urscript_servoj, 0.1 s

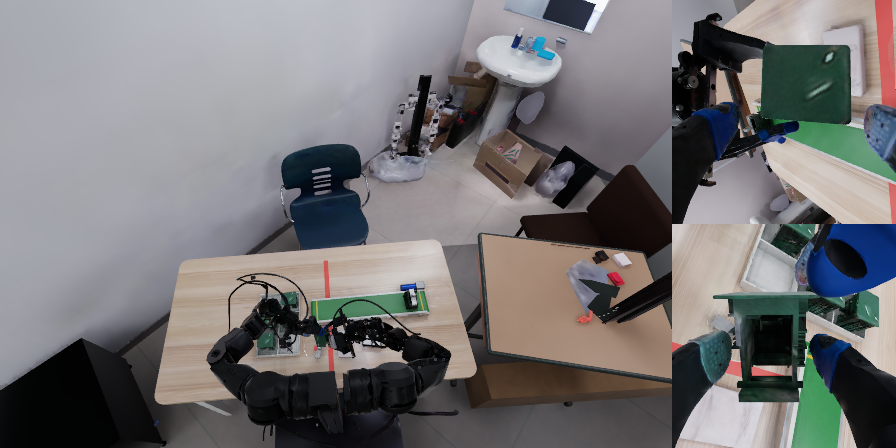R joints 30 45 -65 96 -6 34 6, 232 11 162, 11 80 -60, 86 22 45, 50. L joints -49 -44 68 80 68 5 -72, 237 51 187, -29 -71 -65, 27 59 -76, 80. Camera -148 -29 1396, 57 -1 -82, -7 -100 -3
servoj([0.5276, 0.7801, -1.1400, 1.6679, -0.1032, 0.5983, 0.1053]) # right
rq_move(118) # right
servoj([-0.8471, -0.7722, 1.1860, 1.4023, 1.1820, 0.0885, -1.2502]) # left
rq_move(37) # left

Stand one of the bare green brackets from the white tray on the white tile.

servoj([0.5317, 0.7731, -1.1403, 1.6788, -0.1073, 0.5949, 0.1228]) # right
rq_move(229) # right
servoj([-0.8458, -0.7701, 1.1896, 1.4068, 1.1850, 0.0799, -1.2488]) # left
